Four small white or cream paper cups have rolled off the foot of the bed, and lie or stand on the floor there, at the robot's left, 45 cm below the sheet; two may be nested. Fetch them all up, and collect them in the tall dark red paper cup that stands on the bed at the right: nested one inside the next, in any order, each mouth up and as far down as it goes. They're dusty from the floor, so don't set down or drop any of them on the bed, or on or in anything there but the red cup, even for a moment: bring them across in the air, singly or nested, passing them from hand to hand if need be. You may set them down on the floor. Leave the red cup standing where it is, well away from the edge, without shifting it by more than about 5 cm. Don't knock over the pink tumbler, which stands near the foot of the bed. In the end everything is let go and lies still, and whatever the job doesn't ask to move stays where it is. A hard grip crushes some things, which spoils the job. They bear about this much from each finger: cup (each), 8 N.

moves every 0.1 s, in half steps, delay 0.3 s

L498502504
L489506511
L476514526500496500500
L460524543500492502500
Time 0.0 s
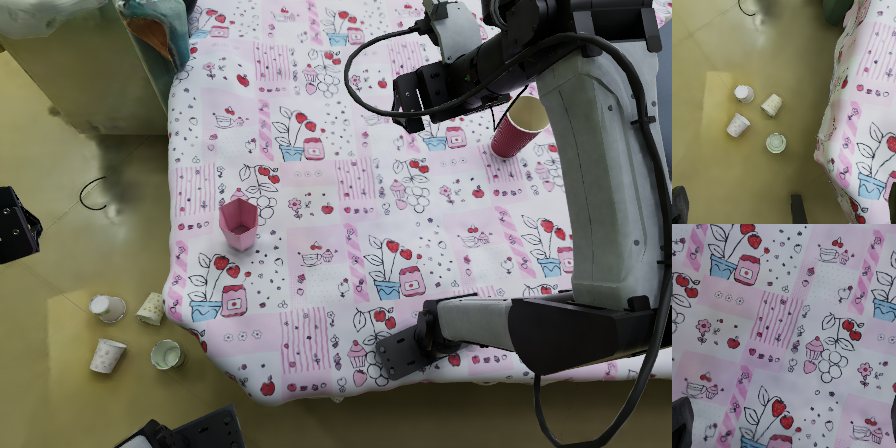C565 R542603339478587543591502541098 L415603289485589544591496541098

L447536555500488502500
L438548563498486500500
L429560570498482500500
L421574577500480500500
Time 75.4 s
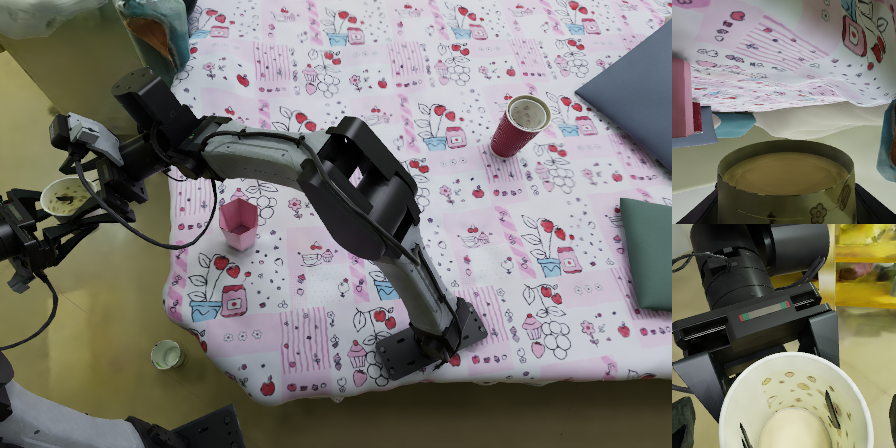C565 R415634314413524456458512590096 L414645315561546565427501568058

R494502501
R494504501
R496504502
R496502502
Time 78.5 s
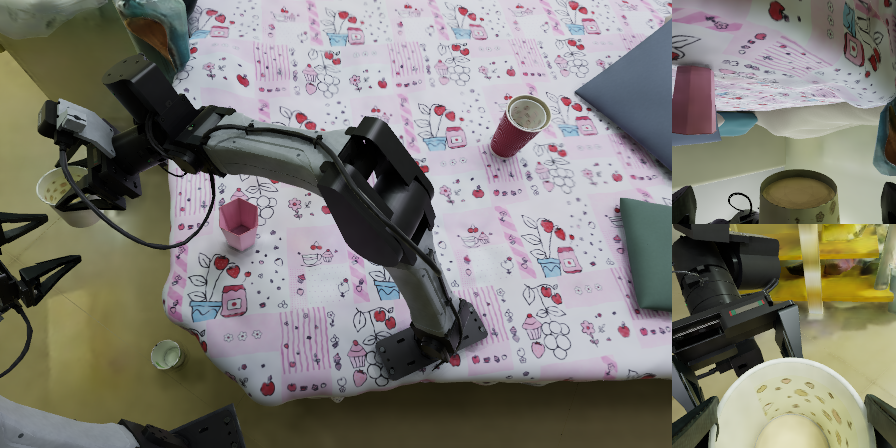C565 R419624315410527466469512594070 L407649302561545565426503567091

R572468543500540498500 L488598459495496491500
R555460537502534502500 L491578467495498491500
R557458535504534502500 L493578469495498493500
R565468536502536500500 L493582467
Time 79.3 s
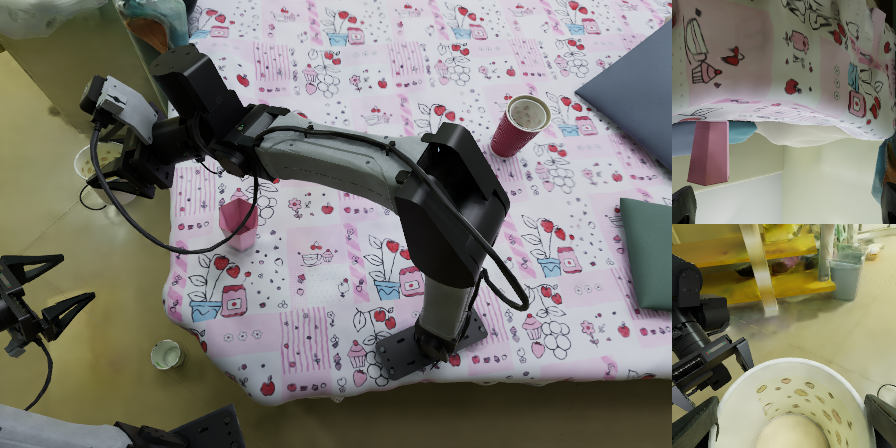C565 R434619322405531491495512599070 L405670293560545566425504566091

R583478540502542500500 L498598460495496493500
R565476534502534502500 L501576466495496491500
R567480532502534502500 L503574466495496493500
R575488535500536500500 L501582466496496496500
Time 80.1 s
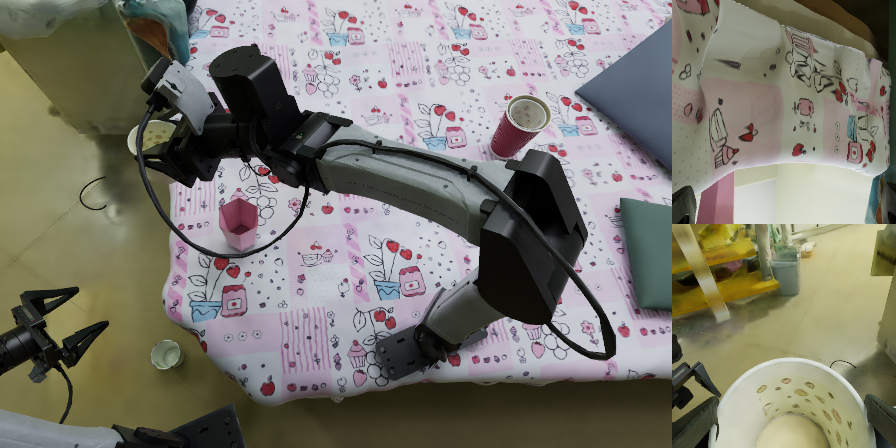C565 R451615329407532518523510597070 L403691285559546567423507563091

R595500537498542498500 L506598460494494495500
R572494529500532500500 L505574468495496493500
R574494527500534500500 L505572470496494496500
R582502530500536498500 L501582470498494500500
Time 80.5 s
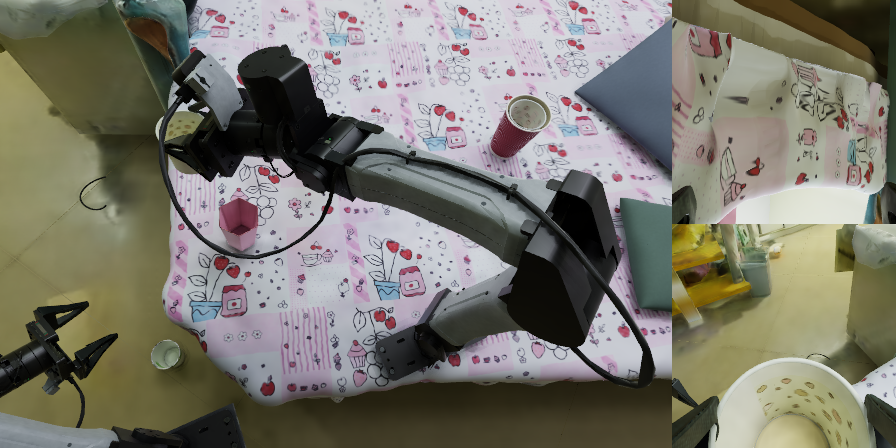C565 R460613333411533531536509593070 L404702281558546567422508562091

R598504531500542498500 L499598464498492500500
R574498527502534500500 L503574470496494496500
R576500525502534500500 L503574472496494500500
R584508526500536500500 L498582474498494504500
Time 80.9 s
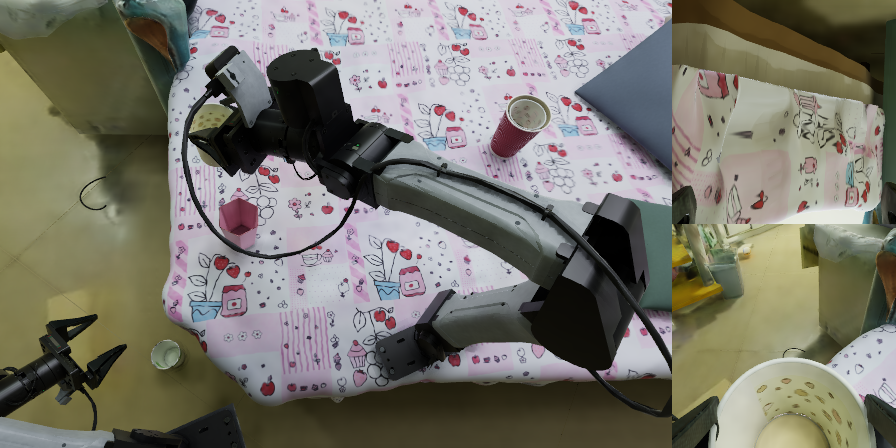C565 R470612336417534543548508587070 L404712277556547569420509559091

R600510529500542498500 L499598468498492502500
R576504523500534500500 L509574471496492498500
R576504523500534500500 L509574471496492500500
R586512524500536500500 L507580472498492502500
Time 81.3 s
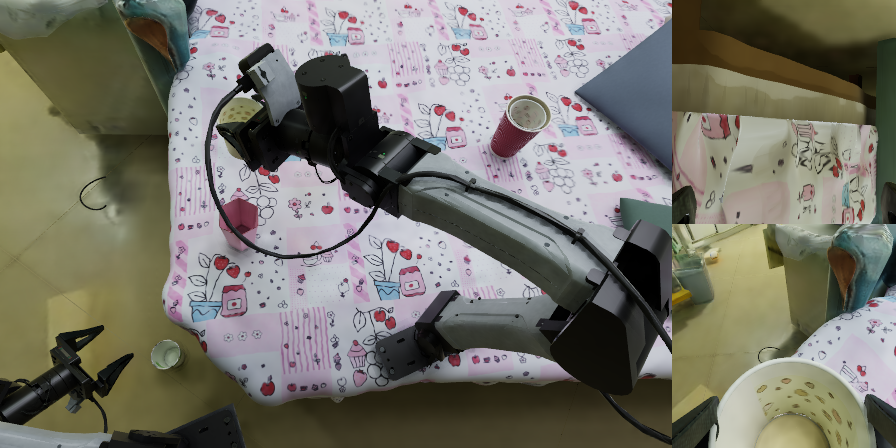C565 R480612339424534555560506580070 L404723273552548570418508556091

R602514525500542498500 L511598467496490500500
R577508517502532500500 L517574471496492498500
R577506517502534500500 L514574473496492500500
R585514520500536500500 L509582473498490504500
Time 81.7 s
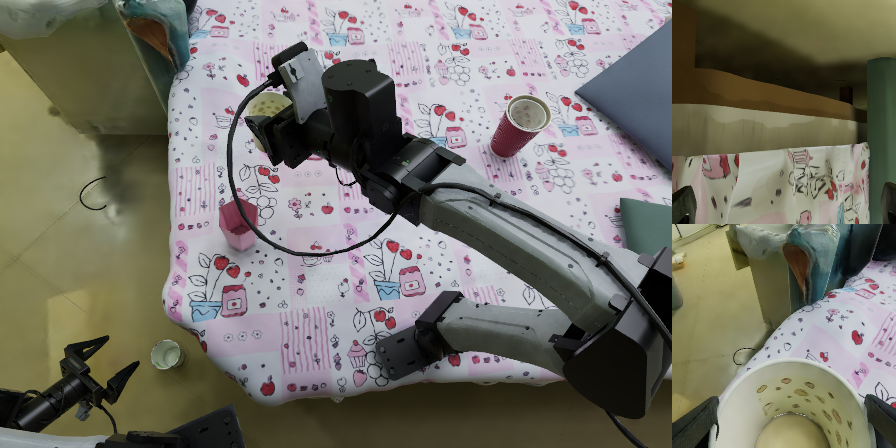C565 R490612342433535565571505570070 L403734270548550572415505553091

R600516523500542498500 L511598467496488502500
R577512515500532500500 L521572472496490496500
R577512513502532500500 L520574474496492498500
R585514514500536500500 L512582475496490504500
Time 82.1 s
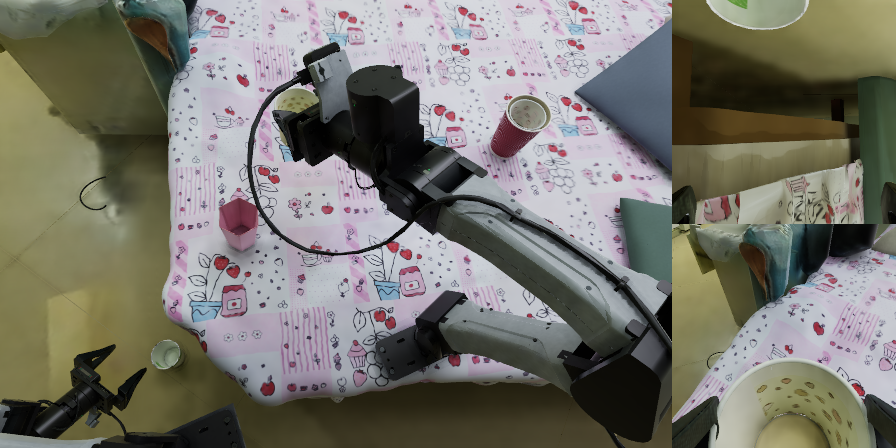C565 R500612345443534574580504560070 L403744267543552574413502549091

R601516517500542498500 L513598469495488506500
R577512513502534500500 L524572474496490498500
R581514511502534500500 L524544482497494494500
R591518512500538498500 L515524491
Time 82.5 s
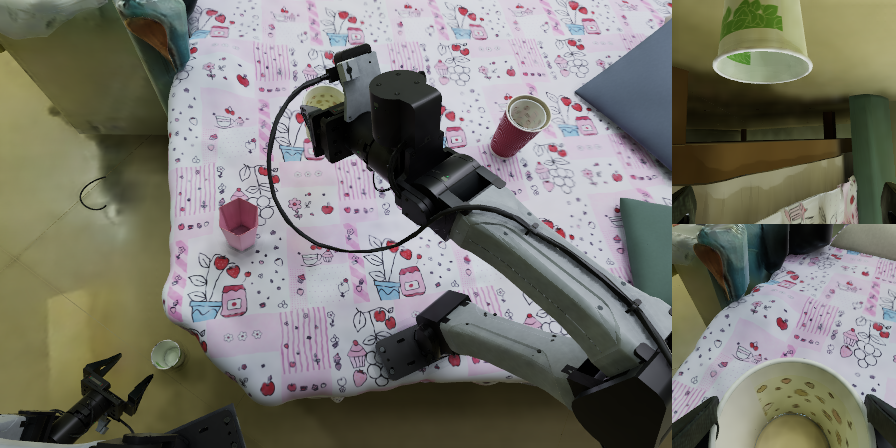C565 R510612348454534582587503548070 L403755263537555575411499545091

R597516513502540498500 L509520493
R601516511502542498500 L515518493
R605518512502544498500 L517518493
R600518509502542498500 L515516493
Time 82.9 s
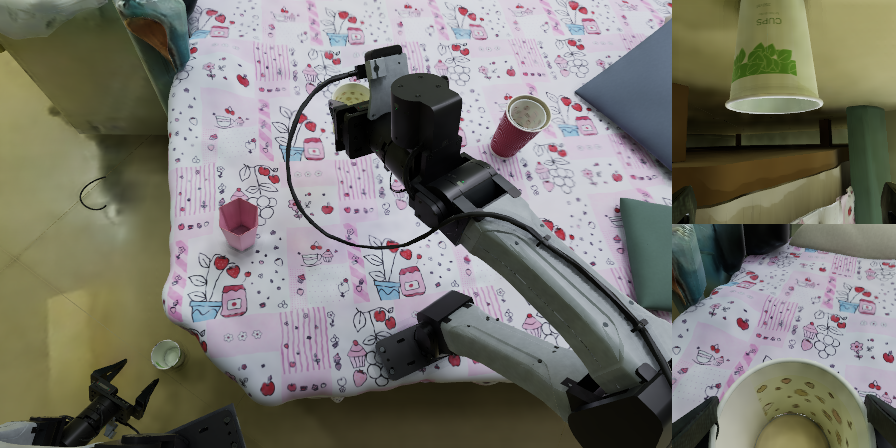C565 R520613350467534588594501535070 L404758262536555575410499544091

R602520507500544498500 L511512495
R606520506500544498500 L502506498
R600520503502542498500
R600520501502542498500
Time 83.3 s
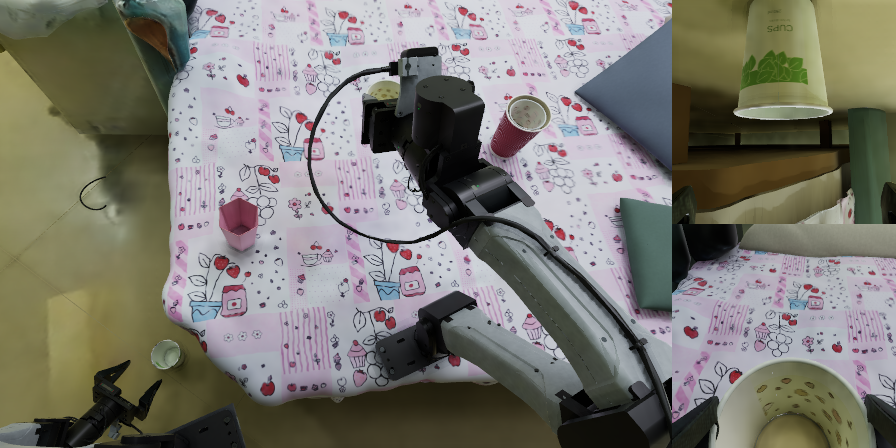C565 R533614353483533593598500518070 L406760261537555575410502543091

R602518501502544498500
R598512501504542498500
R599514499504542498500
R597518499502542498500
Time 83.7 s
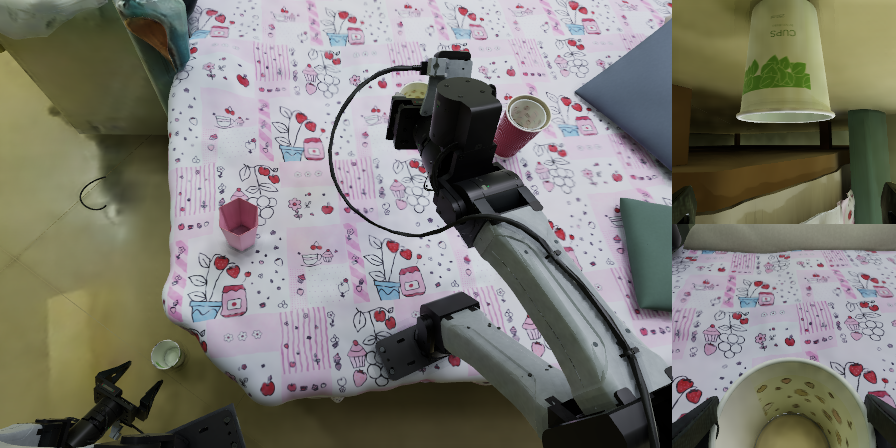C565 R547615355502534594600498499070 L406761261537555575410501543091

R593520498500540498500
R567520496500530500500
R559516493502528500500
R555514493502526500500
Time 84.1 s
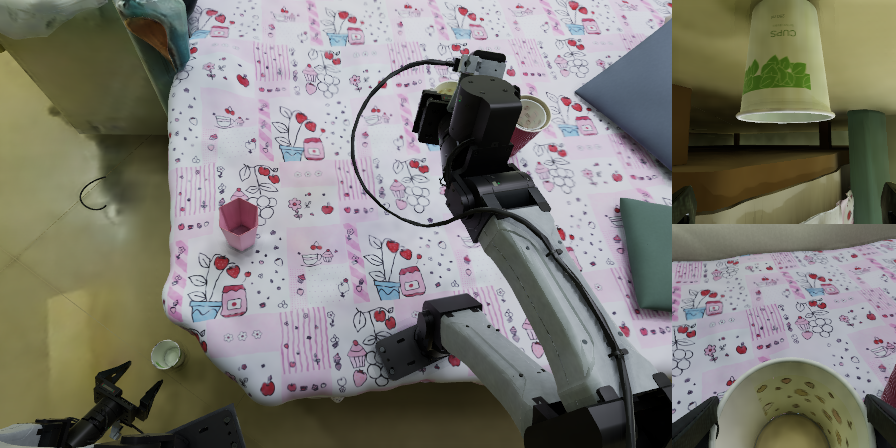C565 R560616357520533593598496481070 L406761261537555575410502543091

R555516493502526500500
R549516492502524500500
R543514492502522500500
R541514490502520500500
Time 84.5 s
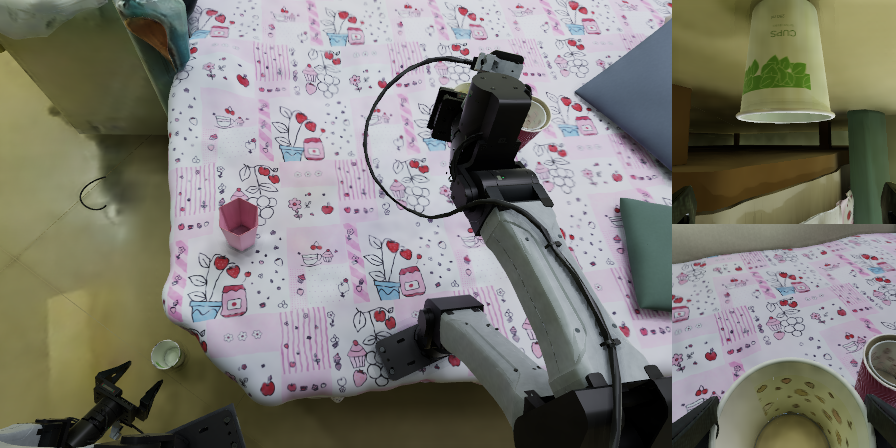C565 R567616358528533590596496472070 L406761261537555575410502543091

R539514490502518500500
R537512489502518500500
R535516491500518500500
R531514491502516500500
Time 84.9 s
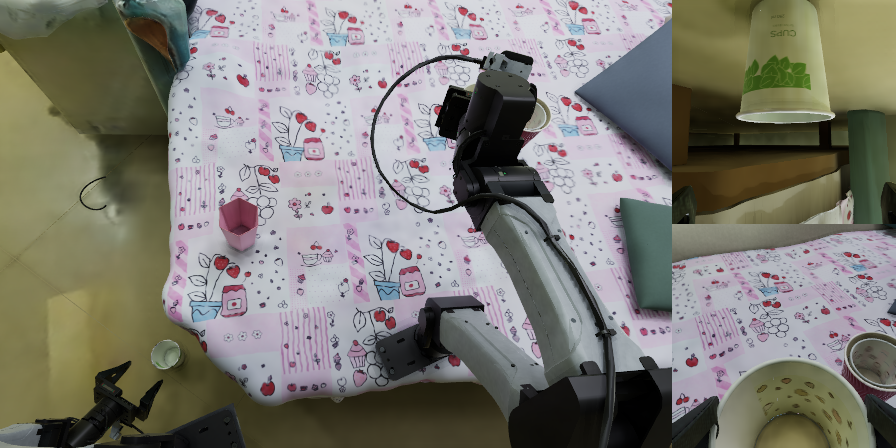C565 R571616358533532589594496466070 L406761261537555575410502543091

R527510488502514500500
R523508488504512500500
R519510488502512500500
R519510488502510500500
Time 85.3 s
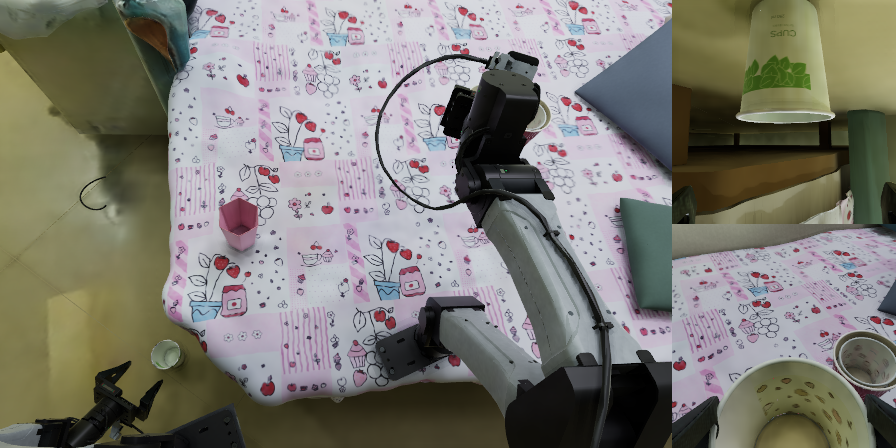C565 R573617358536532587593495463070 L406761261537555575410502543091

R517512488502510500500
R517510488502510500500
R513508489502508500500
R511500491502506500500
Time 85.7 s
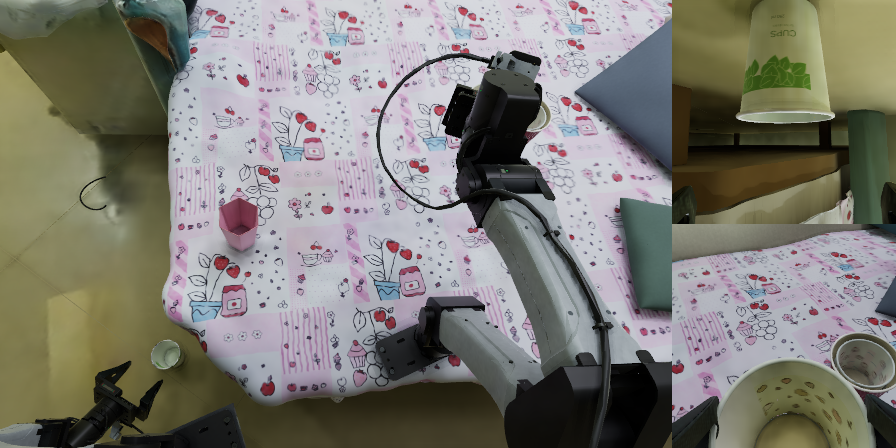C565 R574617358537532587592495462070 L406761261537555575410502543091

R507496495
R502496496
hold
hold
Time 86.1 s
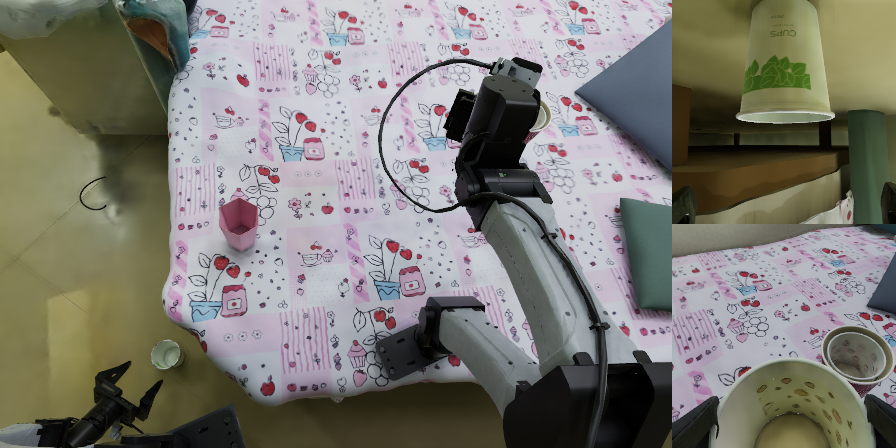C565 R575619357540532586591495459070 L406761261537555575410502543091

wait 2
R523498514502500500500 L505512511500500500507
R546496528 L508526521500500500507
R560498542502496500500 L515530530
R558500551500490500500 L525528536
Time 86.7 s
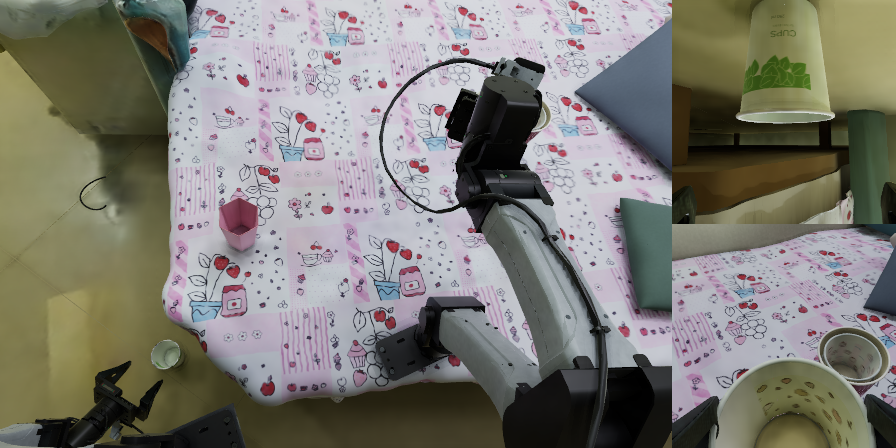C565 R577618357542530586590496457070 L405761261536555575410501543094

R545488552502486498500 L523520536503498492500
R543478556504484498500 L519518536503498494500
R547472560508484497500 L517516536503496494500
R537474554506486497500 L515512530503498494500
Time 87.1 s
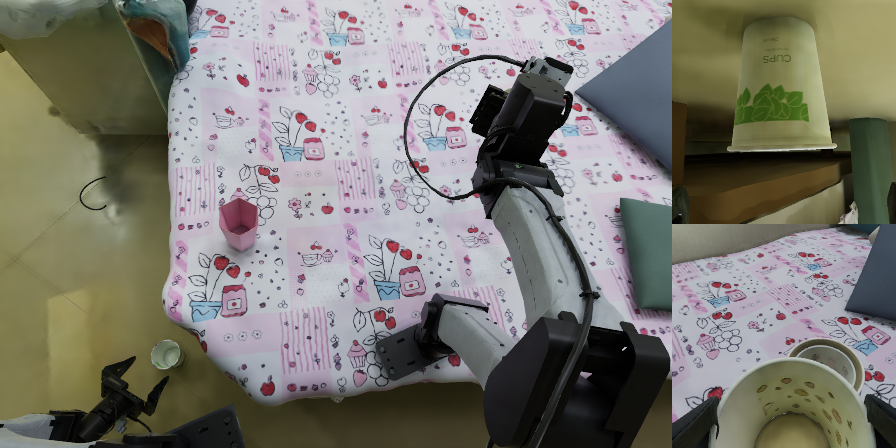C565 R590621362546531583588498452070 L408767265536557574410500544097

R530484549504486498500 L518508528501496492500
R526484545504486498500 L516508526501498492500
R526484543506488497500 L518506524501498492500
R515482534504488496500 L519502516503498492500
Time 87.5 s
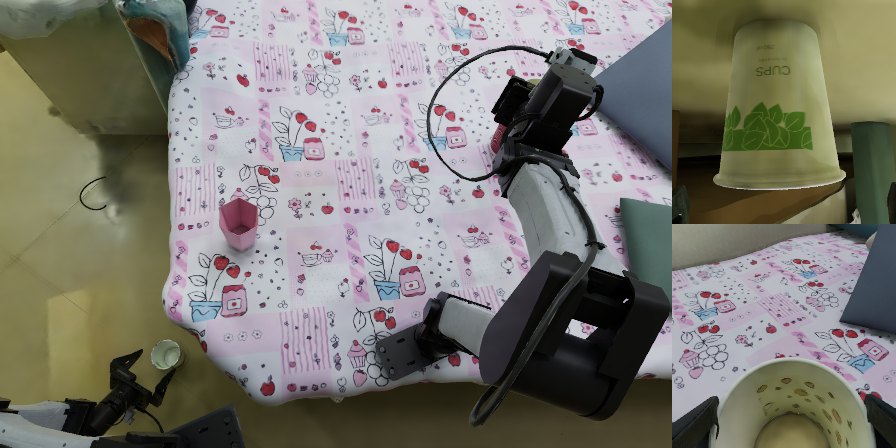C565 R599621368545530584588499453070 L409770269535557574410499543097

R509486531504488496500 L517502514503498492500
R509484529504490496500 L513500513503498494500
R511488529502492496500 L513502515
R512490527502492496500 L511502515
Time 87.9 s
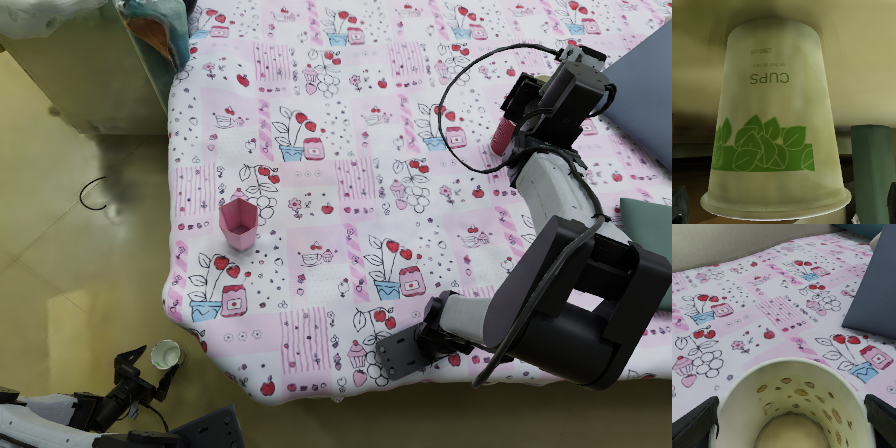C565 R603622371543529586589500455070 L410772271535557575409501542097

R510484525504492496500 L513500511
R506486525504492496500 L513500511
R504490524504492496500 L511500513
R502494522502494496500 L511500513
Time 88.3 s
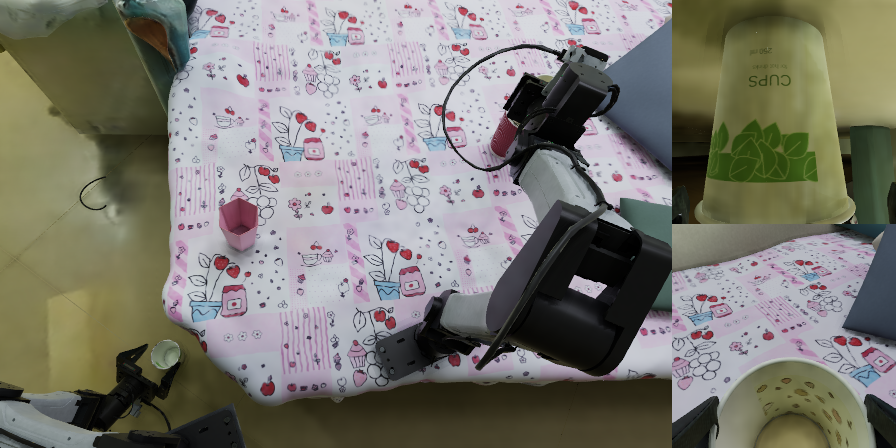C565 R606624372543529586589500455070 L411773273535557575409501542097

R502494518502494496500 L513500509
R501490516502494496500 L511498507
R499492516500494496500 L509498507
R499494514500494498500 L507496507
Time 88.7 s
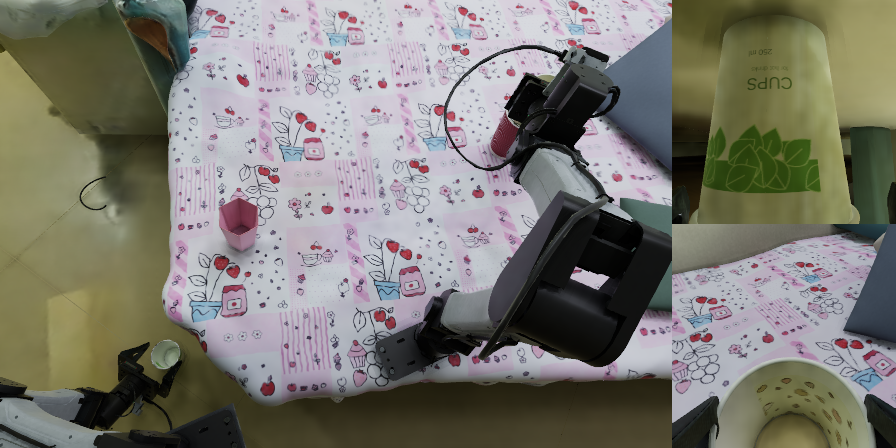C565 R606624374542528586590501456070 L411773274535557575409501542097

R499494514500494498500 L507496507
R499492514500494498500 L506498505
R499490514500494498500 L506498503
R499486510
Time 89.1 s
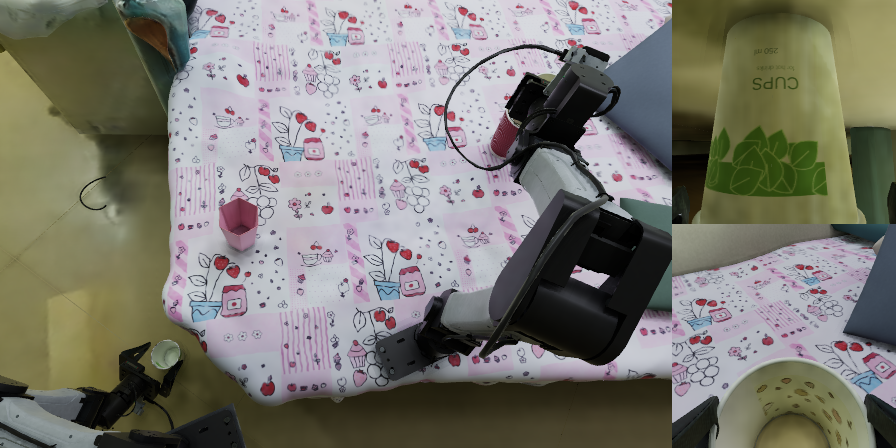C565 R607624374542528586590501456070 L412773274535556575409502542097

R499490506
hold
hold
hold
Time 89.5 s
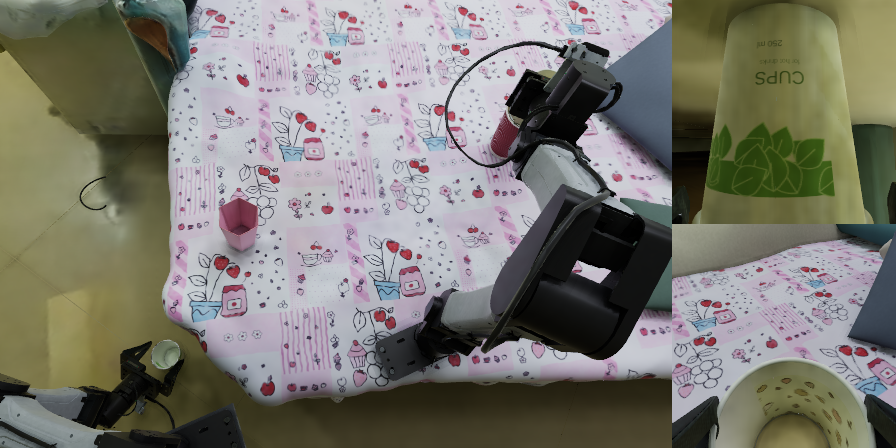C565 R606623375540526588591500458070 L412773274536555575409502542097

hold
hold
hold
hold
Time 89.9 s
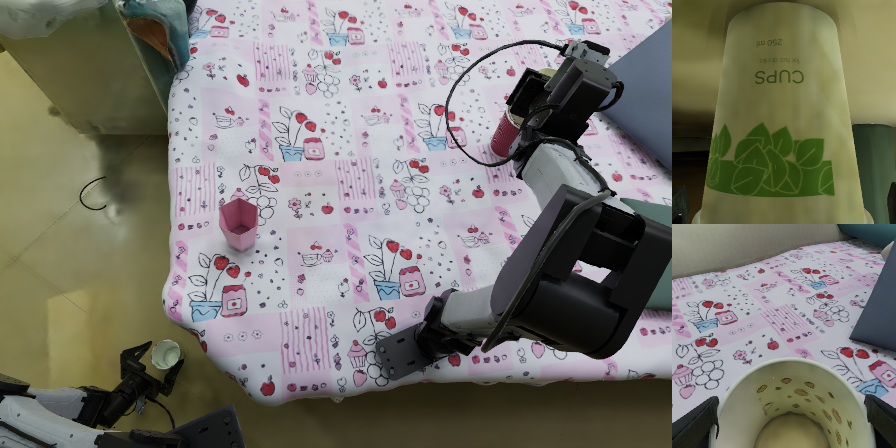C565 R606623376540527588591500459070 L412773274536555575409502542097

R500506500 L500500500500500500472
R502510500 L500500500500500500472
R502514500 L500500500500500500487
R502516500
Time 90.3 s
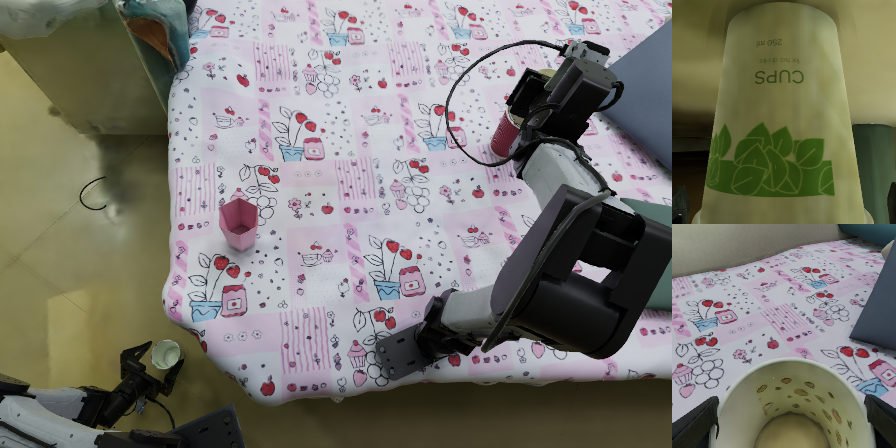C565 R606623376540527588591500459070 L412773274536555575409502542083

R500520500
R498526498
R498534496 L490486501493502505500
R499540494 L480472502487504513500
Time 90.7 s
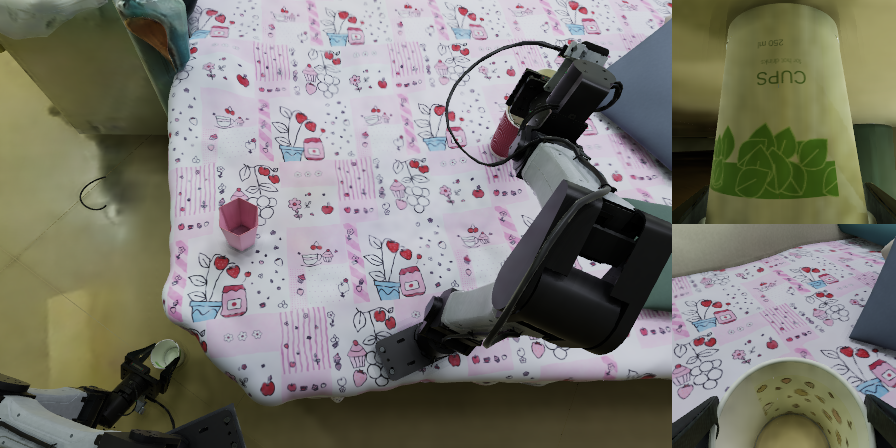C565 R607623376540526588591500458070 L412773274536555575409502542071

R497548492 L460462500474506520500
R497550492 L436458498465506529500
R497548492 L424466491459506534500
R497546492 L431476484453504532500
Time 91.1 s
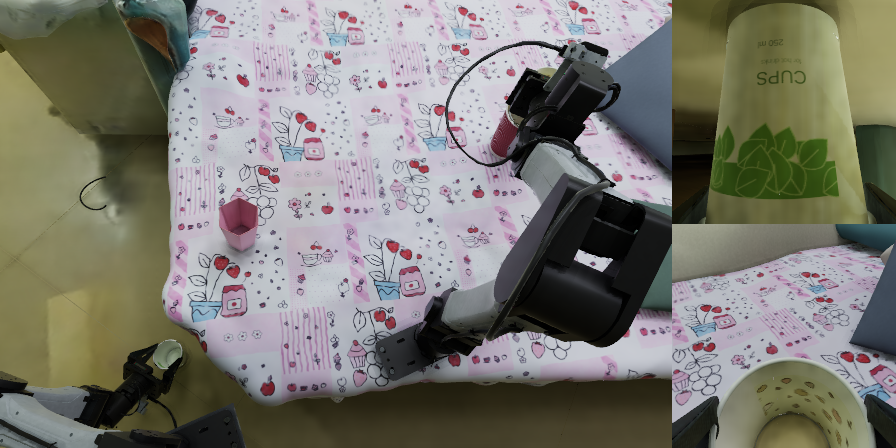C565 R608625377540525588591500458070 L415770274536559572410502544071

R495546489 L444492477449502530500
R495546489 L448500471449502530500
R495550489494500501500 L449506469447502531500
R495554489492500503500 L445508469449502533500
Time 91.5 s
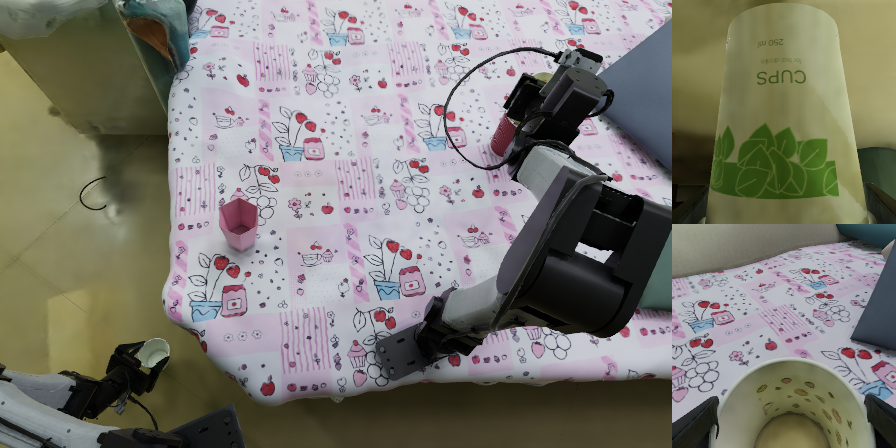C565 R608627378541524588591500458070 L407765273528576558412495548071

R495556488492500503500 L438508472449502535500
R495550488492500503500 L436508470450500538500
R495536488494500501500 L440508470450500538500
R495528488 L443508469448500537500
